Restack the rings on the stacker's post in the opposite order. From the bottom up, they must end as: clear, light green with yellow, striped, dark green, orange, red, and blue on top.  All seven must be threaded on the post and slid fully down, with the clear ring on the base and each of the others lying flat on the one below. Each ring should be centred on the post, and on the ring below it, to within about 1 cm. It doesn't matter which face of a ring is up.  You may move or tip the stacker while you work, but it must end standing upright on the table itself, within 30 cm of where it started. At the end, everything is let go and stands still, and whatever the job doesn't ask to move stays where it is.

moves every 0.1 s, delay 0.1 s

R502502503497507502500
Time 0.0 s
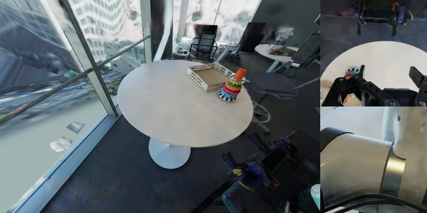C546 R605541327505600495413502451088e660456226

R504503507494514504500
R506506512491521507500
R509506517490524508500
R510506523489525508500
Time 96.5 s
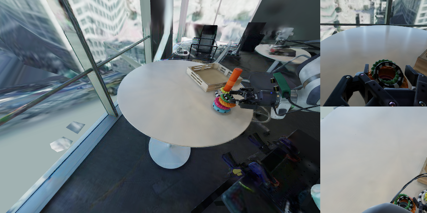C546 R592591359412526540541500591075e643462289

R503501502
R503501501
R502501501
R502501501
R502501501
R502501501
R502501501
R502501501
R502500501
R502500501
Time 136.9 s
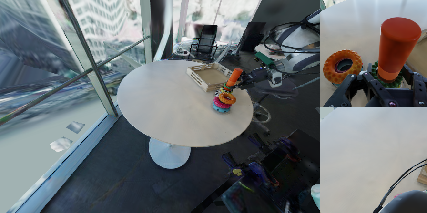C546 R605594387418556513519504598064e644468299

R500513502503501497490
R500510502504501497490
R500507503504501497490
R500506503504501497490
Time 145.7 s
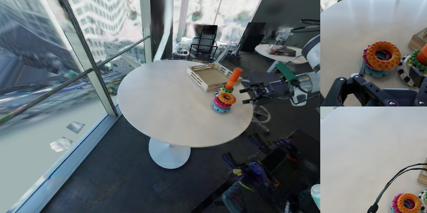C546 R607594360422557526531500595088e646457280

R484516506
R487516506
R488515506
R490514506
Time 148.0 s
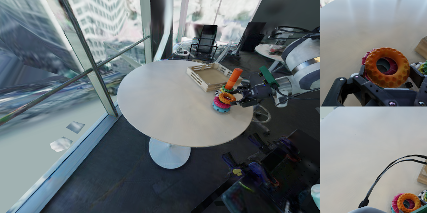C546 R596600364422558525531501595088e641461287

R502498500
R502498500
R503498500
R503498500
R503498500
R503498500
R503498500500501501464
R502498500500501501464
R501498500500501500468
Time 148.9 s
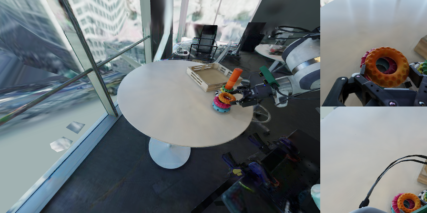C546 R597600364422558526532500595085e641461287

R500498499500500500468
R500498499500500500468
R500498499
R500498499
R500498499
R500498499
R500498499
R500498499
R500498499
R500498499
R500498499
R500498499
R500498499
R500498499
R501498499
R501498499
R501499499
R501499498
R500499498
R500499498
R500499498
R501499498
R501499498
R501499498
R501499498
R501499498
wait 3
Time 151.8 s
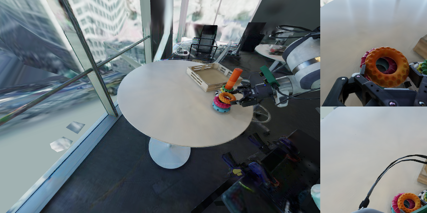C546 R597600364423558526532500595085e641460286

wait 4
R500492500
R500483500
R501475500
R502470499
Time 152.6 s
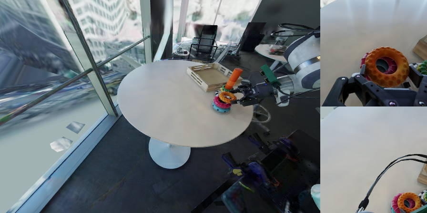C546 R597598364422557526532500595085e642459285

R505465498499498500490
R508462497
R512458496499497500490
R514455496499497500490
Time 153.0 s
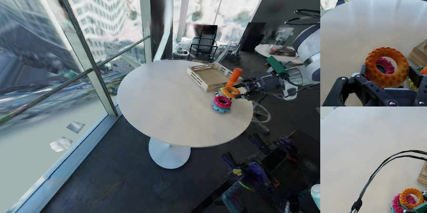C546 R598588365422558525530500595085e644456277

R515450494499497501490
R515447493499496502490
R515443495499496503490
R516442499499496503490
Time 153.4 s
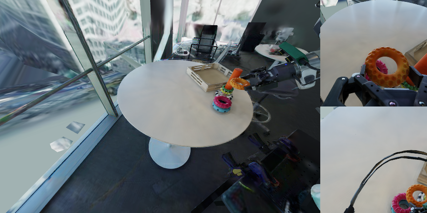C546 R603575365423559523528498596085e647453265

R514453513498496503490
R510465527498496503490
R505479530497496503490
R501495535497495502490
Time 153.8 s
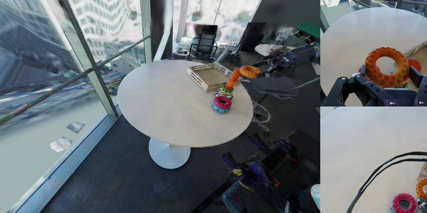C546 R608560368422558523526497596085e649452258

R499507535496495502490
R498513535496495502490
R499514532496495502490
R499513528496495502490
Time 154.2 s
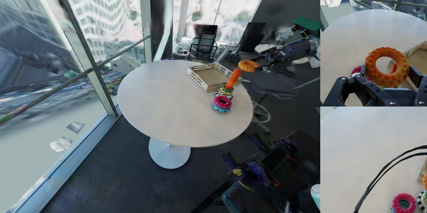C546 R608559376421558522525497597085e648453264

R498512524497495502490
R498510520497496501490
R498509517497496501490
R498508515498496502490
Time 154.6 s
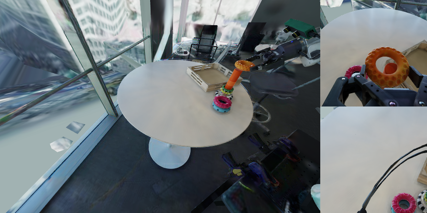C546 R609561382421558520524498597085e648454271

R497508515498495502490
R497508515498495502490
R498508513498496502490
R499508510498496502490
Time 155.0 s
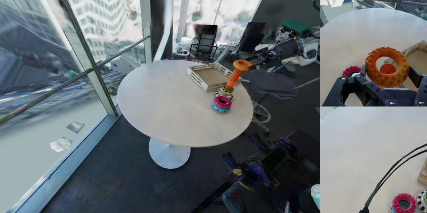C546 R608562385421558520523498597085e647455274

R499507507498496502490
R499505505498496502490
R499505504498496502490
R499505504498496501490
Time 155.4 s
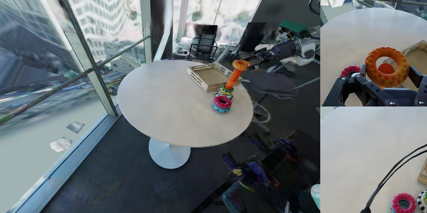C546 R608562386421558519523499597085e647456276

R499505504498496501490
R499505504498496501490
R498505504498497502490
R498505504498497502490
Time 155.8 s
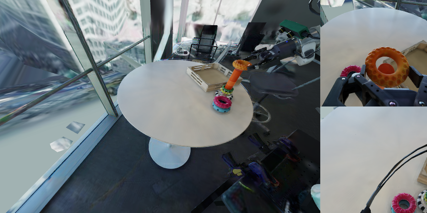C546 R608562386421558519522498598085e647456276

R498505504498497502490
R498505504498497502490
R498505504498497502490
R499505504498497501490
R500505504
R499503502
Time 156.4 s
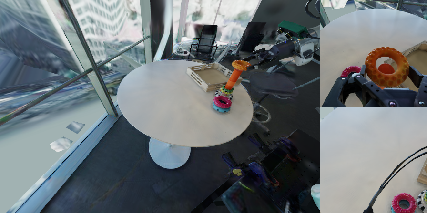C546 R608563387420557517521500598085e647456278

hold
hold
hold
hold
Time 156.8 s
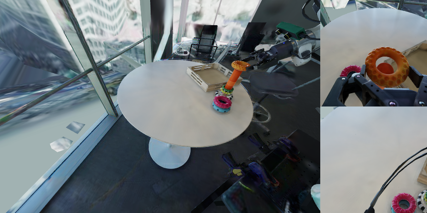C546 R608564387420557516520501598085e647457279

R500504500
R501509500
R501514500
R501518501
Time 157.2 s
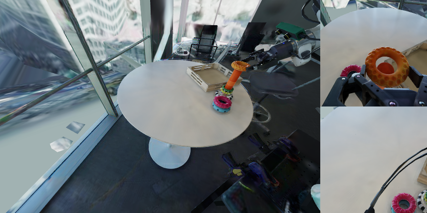C546 R608565387420558515519501598085e647457280

R500522502
R500524503
R499533506
R499541508
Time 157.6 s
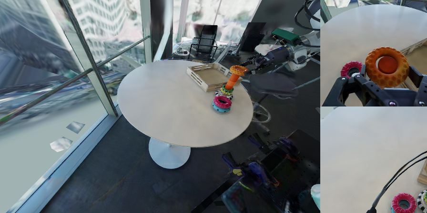C546 R608571386420558513518502598085e647459283

R499536509
R499538509502502500490
R500535509503502500490
R500533508503502499490
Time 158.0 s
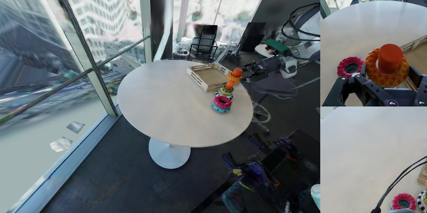C546 R608581386419557513517503598085e646462290

R500527507503502499490
R501524506502503499490
R501520506502503499490
R501518505502503499490
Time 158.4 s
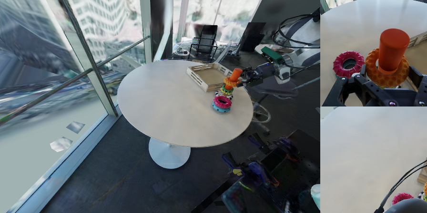C546 R608588386418557512517503599085e645465295

R501516505503503498490
R501515505503503498490
R501515505503503498490
R501515504502503498490
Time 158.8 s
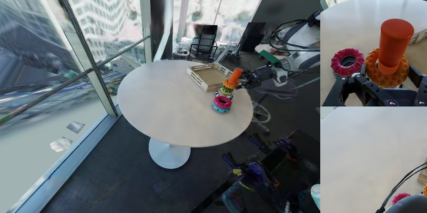C546 R608592386418556513517503598085e645467297

R501514504502502498490
R500512505502502498490
R500509505502503498490
R500506505503503498490
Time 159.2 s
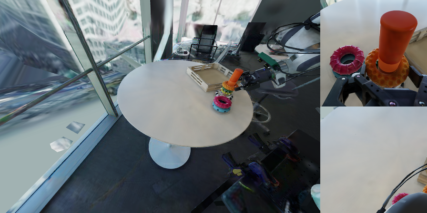C546 R608594386418557512517503599085e645468299

R500505505503503498490
R500505504503503498490
R500505504502503498490
R500505504502503498490
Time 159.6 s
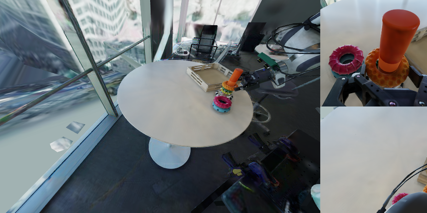C546 R608595386418557513517502598085e645468299

R500505504502503498490
R500505504502503498490
R500505504502503498490
R500505504502503498490
R500504502
R500503500
R501501498
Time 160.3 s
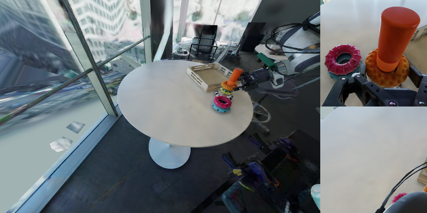C546 R608596388420558515519501598085e645468299

R501500498
R501499498
R501499498
R501499498
R501499498
R501499498
R501499498
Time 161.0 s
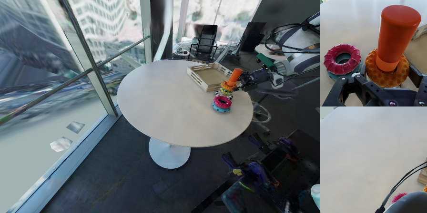C546 R608596388420558516520501598085e645468300

R501499498
R500498498
R500498498
R500497499
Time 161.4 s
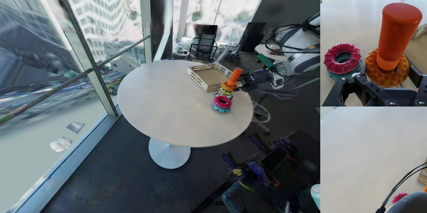C546 R608596387420558516520501598085e645468300

R500497499
R500497499500500500514
R500497499
R499497499
R499497499
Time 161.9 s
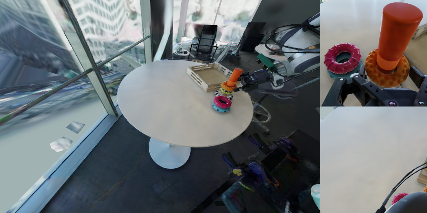C546 R608596387420558516520501598088e645468299

R499497499
R500497499
R500497499
R500497499
R500497499
R500498499
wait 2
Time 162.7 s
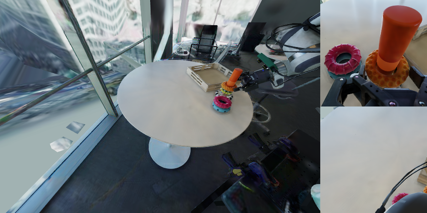C546 R608596387420558516520500598088e645468299

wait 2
R507496499
R514492498
R520487496
R524484494
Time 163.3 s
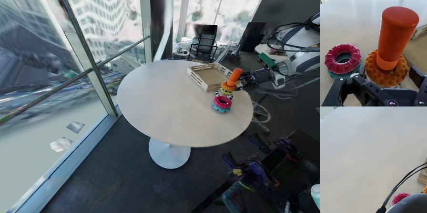C546 R610595387420558517520500598088e646467298

R524483491499500501500
R523481488498502502500
R519482477498508502500
R516482468498513502500
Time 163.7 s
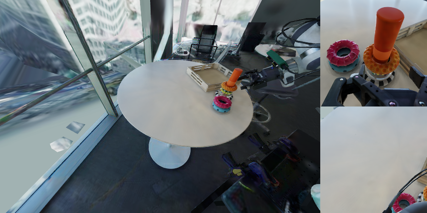C546 R617591387421558520523498597088e648465294

R505488458498516502500
R495493453499517502500
R488498452500515501500
R481503452500514500500
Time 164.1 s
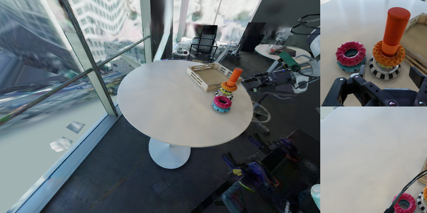C546 R620589377424557531538501592088e648459284

R477506454500513499500
R475507456501513499500
R474509460501513499500
R475509465501513499500
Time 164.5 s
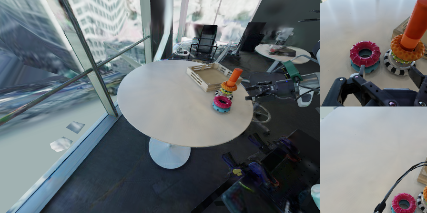C546 R614593363430558542552502585088e646455275

R478509472502511499500
R481507479502509499500
R488503488502506500500
R490503496502505500500
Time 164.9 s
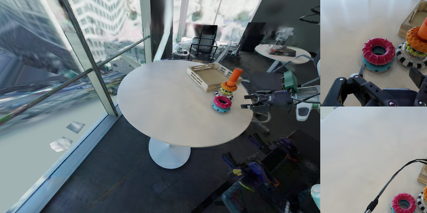C546 R607597353435558550562502578088e644454271

R490503502502506500500
R489504504502506499500
R488506504501505499500
R488508504501504499500
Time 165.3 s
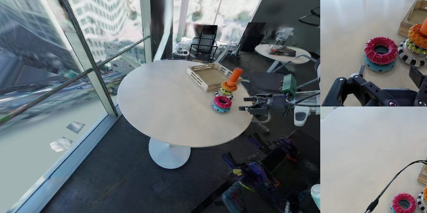C546 R606598352439557555567501574088e643454270

R489509505501504499500
R490510505500504499500
R490511505500503499500
R491509506
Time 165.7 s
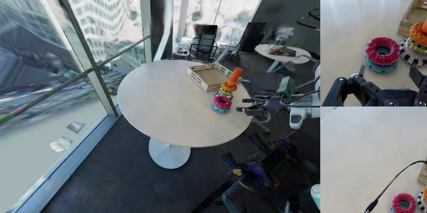C546 R604599351442557558571501570088e642454271

R493507507
R494505508
R495504508
R495503509
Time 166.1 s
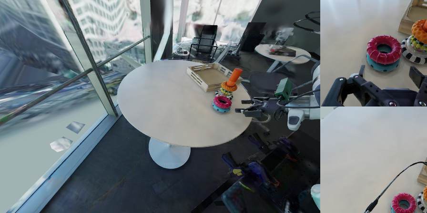C546 R603601351443557558572501570088e641455272

R495503509
R495503509
R495503509
R495503509
R495503508
R496503507
R498503505
R500502504
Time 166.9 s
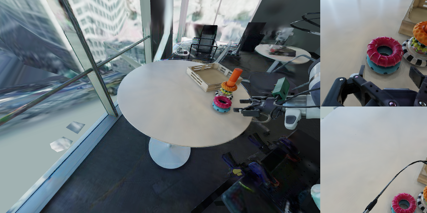C546 R601601352442557558571500570088e641455273

R501501503
R501500503
R501500502
R501500502
R502500502
R502500501
R502500501
R502500501
R502500501
R502500501
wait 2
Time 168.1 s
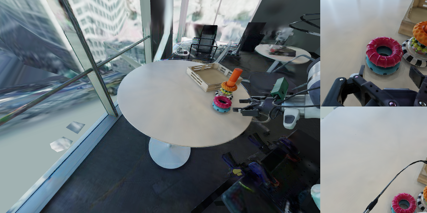C546 R601601353443557559572500570088e640455274

hold
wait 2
R495506504
R492510508500501500500
R490514511
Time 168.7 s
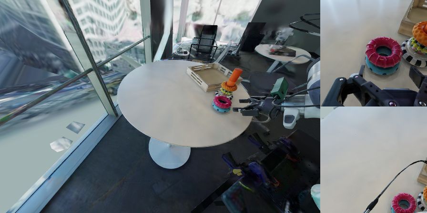C546 R601602353443557559572500570088e640456275

R489514510
R489512510
R490509509
R490506509500501501500
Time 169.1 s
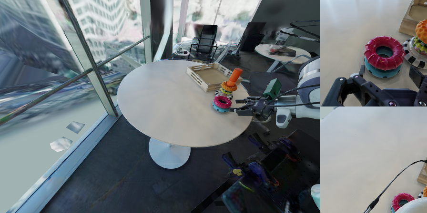C546 R599605356444558559572500569088e638458280

R490504508
R490503508
R490502507501501501500
R492502505
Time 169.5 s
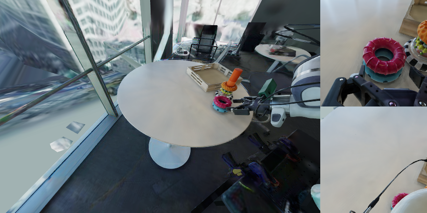C546 R597606358444558559573500569088e637459282

R493501502
R495500500
R495500500
R496499500
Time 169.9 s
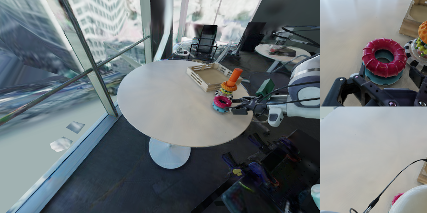C546 R597607359445558560573500568088e636460283

R496499500
R496499500
R496499500
R496499500
R496499500
R498499500
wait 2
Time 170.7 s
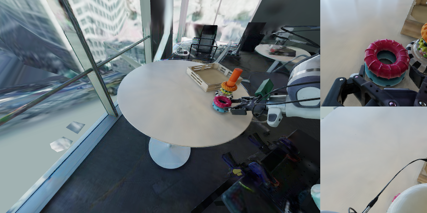C546 R595607359444558559573500568088e636460284

R501499501
R501499501
R501499501
R502499501
R502499501
R502499501
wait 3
